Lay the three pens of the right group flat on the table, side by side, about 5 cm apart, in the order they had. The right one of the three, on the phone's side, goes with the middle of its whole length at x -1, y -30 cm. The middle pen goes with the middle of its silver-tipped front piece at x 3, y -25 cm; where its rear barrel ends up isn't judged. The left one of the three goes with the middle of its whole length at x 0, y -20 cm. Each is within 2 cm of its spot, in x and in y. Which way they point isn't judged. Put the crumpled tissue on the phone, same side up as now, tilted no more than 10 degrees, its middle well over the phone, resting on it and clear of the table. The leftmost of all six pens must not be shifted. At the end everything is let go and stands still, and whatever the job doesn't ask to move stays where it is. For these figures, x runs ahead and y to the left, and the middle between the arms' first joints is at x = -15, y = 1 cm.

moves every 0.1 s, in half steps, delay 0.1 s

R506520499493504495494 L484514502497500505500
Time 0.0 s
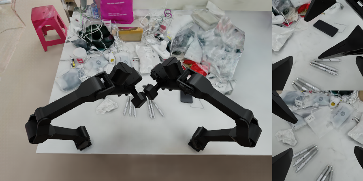C559 R519658357444566550565497576087 L510654346567562542551502414086

R512538498486506488494 L468530505494500511500
R522570497473512480487 L442554507489500518500
R528592496465516473489 L426568507485500523500
R531610493459520468480 L413580511484500527500
R535618493456520464490 L407584512482502529500
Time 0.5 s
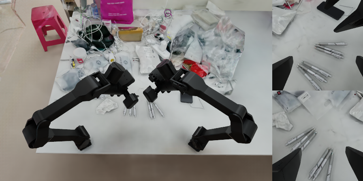C559 R524675355462585538572501569060 L496668348556575535551502414086

R537620490454520465478 L405586511480502529494
R535620491454520465494 L405586511480500529494
R533618491456520464477 L406586510482500529500
R533616491456520466493 L405586511482500529500
R525604494468514477489 L405586513480500529500
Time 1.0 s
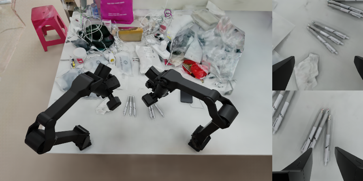C559 R533705353496600505584500555015 L471689351535591521551501414079

R516592496482510487500 L407588512480500529500
R506568499493504495500 L425586510484500525500
R502550500 L440584505487500520500
R500524500 L466566503494502511500
R502508500 L482550501
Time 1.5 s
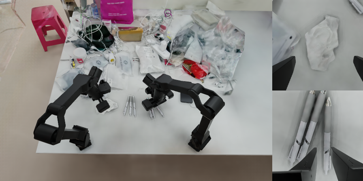C559 R536721353502600497586500551019 L454709352517598509550499414079

L496526501
L500508498
hold
hold
hold
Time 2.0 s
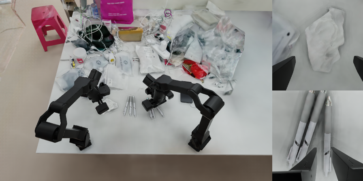C559 R536721353502600497586500551019 L454712352517598509549499413079

hold
R504510512500502500500 L501514492
R508518523500504500500 L502526484
R505526517 L503538483
R499526506 L505540491
R500524498 L506542499
R500520500 L507542503
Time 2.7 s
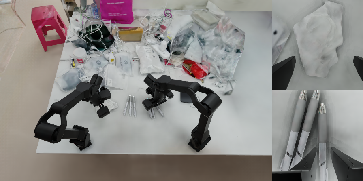C559 R537726355502600497587500549019 L454720350517598509549499413079

R500512500 L507536503
R500506500 L505532503
L505524503
L504520501
R500500500500500500481 L502510500500500500462
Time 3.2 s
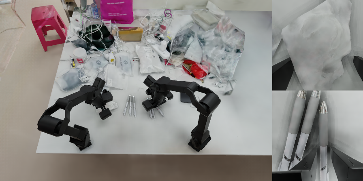C559 R537728355502600497587500549019 L456728351517598509549499413079

R500500500500500500481 L500504500500500500462
R500500500500500500492 L500502498500500500476
R500500500500500500493 L498498502
R500500500500500500493 L500498500500500498510
hold
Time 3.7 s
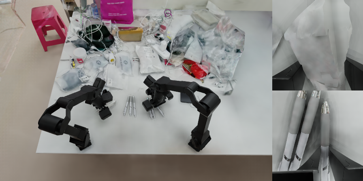C559 R537728355502600497587500549008 L456728351517598509550499413040

hold
hold
hold
hold
hold
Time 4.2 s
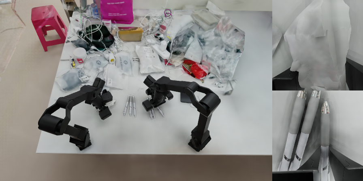C559 R537728355502600497587500549008 L455728351517598509550499413041

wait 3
R500480500 L502482498
R500462500 L503464495
R525442490502508500493 L517440481502504500500
R553434476500516500493 L529428463500510502500
R587460460500526500493 L557452439500520502500
R610486451500532500493 L579482419500530500500
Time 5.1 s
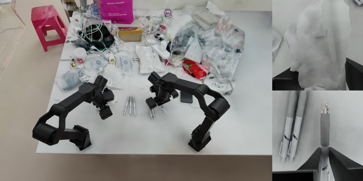C559 R546715351502600497591500541008 L462715344517598508543500410041

R621502445500534500493 L587500410500534500500
R619500447500536500493 L587500410500534500500
R617500446500534500493 L587504410500536500500
R619500445500534500493 L588508412500536500500
R598514454500530500493 L563532436500524500500
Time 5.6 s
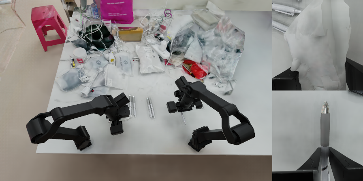C559 R576715338500600497599500511008 L484716321519598502513499401041

R577528464500524500493 L541554461502512500500
R543544479500512500493 L514552486
R519552491 L505538495
R504540497 L500526502
R502524500 L500522500
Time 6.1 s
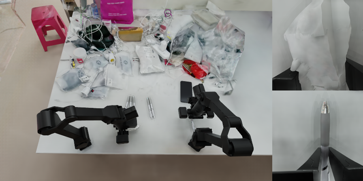C559 R587724333500600498600500500008 L489726317519598502508500400041

R500514502 L500514500
R500516502 L500506500
R500508500500500500514 L500500500500500500540
R500504498500500500512 L500500500500500500540
R500500500500500500511 L500500500500500500530
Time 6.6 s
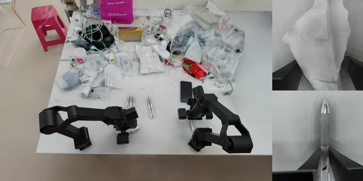C559 R587727333500600497600500500023 L489727317519598502508500400077

L500500500500500500508
hold
hold
hold
hold
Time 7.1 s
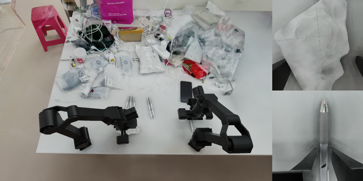C559 R587727333500600497600500500018 L489727317519598502508500400086

hold
hold
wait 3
R500480500 L496480499
R500460500 L490458500
R476440512 L484420500
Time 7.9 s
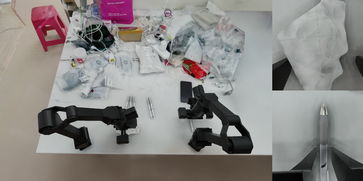C559 R587723334500600498600500500018 L488724316519598502508500400086

R452430518500496500500 L476396500
R414456535500492500500 L443404521500480500500
R390488545498492500500 L411426540500460500500
R374506552500490500500 L389452558500446500500
R375506554502492500500 L384464562500442498500
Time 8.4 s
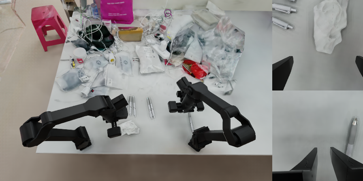C559 R565715342501600497600499506018 L472703323518598506531500405086

R376506551500488500500 L380470563500440500500
R377504553500490500500 L382470563500440500500
R384506550500490500500 L388472560502444500500
R392506547500490500500 L392474559502446500500
R426516532 L416480545500458500500
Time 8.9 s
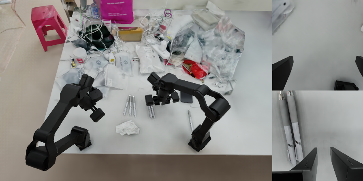C559 R535718354502600497599499516018 L443697339513598514573501431086

R456524519 L436484534500470500500
R484518504 L470492515500486500500
R494506503 L491496505
R500500500
hold
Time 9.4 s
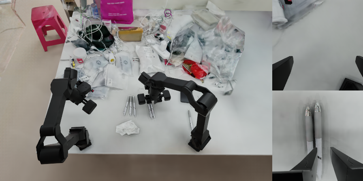C559 R530721356502600496599498517018 L435695343511598516581500441086

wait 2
R498506500
R494512501502498500500
R498518500
R500520500
R502518500
R500516500
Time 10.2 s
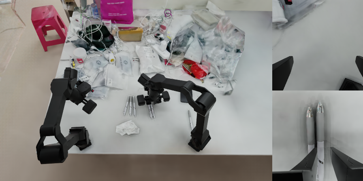C559 R530725356502600497598499518018 L435694343511598516581500441086

R502514500
R504512501
R504510501
R504510499
R502504500500500500482
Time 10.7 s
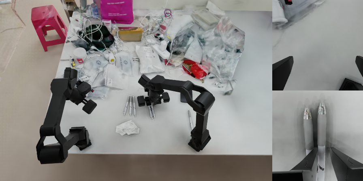C559 R530728356502600497598499517018 L435694343511598516581500442086

R502502500498500500482
R500500500500500500492
R500500500500500500493
R502500500500500500493
hold
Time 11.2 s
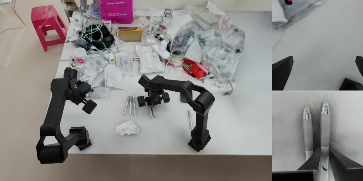C559 R530728356502600497598499518008 L435694343511598516581500442086

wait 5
R500484500
R500466500
R519444493500504502493
R543432479
R579456463500508500493
